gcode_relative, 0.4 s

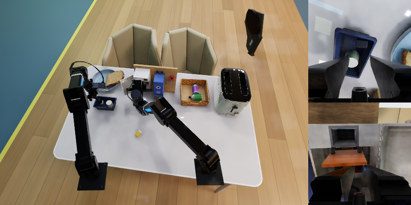R 594 56 141, 100 -8 -4, 8 100 1, 18. L 518 356 104, 2 -17 -99, 99 10 0, 38. Camera -191 -28 1101, 54 0 -84, -4 -100 -3

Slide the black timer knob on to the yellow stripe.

T1 G91 G1 X-1.8 Y-5.1 Z-0.8 A0.1 B-0.2 C-0.2 S0.0
T2 G91 G1 X0.0 Y0.0 Z0.0 A0.0 B0.0 C0.0 S38.7
